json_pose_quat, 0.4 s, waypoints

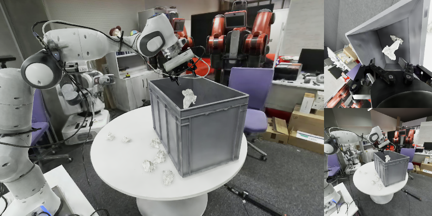R 740 -273 507, 44 -16 -88, -61 67 -43, 80. Camera 57 -757 742, 64 65 -41, 68 -73 -7
{"arm": {"position": [0.740, -0.273, 0.507], "rotation": [0.179, -0.374, 0.895, -0.163], "gripper": 0.080}}

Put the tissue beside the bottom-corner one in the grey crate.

{"arm": {"position": [0.605, -0.202, 0.478], "rotation": [0.142, -0.392, 0.899, -0.138], "gripper": 0.087}}
